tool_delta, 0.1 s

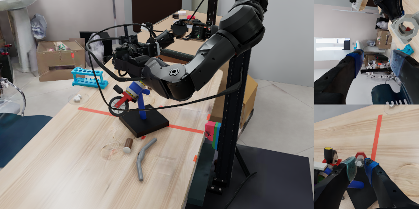R -74 560 1191, -82 49 -28, 5 56 83, 9. L -85 458 1059, 6 23 97, 12 96 -24, 34. Camera 776, 0 55 84, 100 0 0

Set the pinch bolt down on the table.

R522455489523512507491 L487489495512494474501
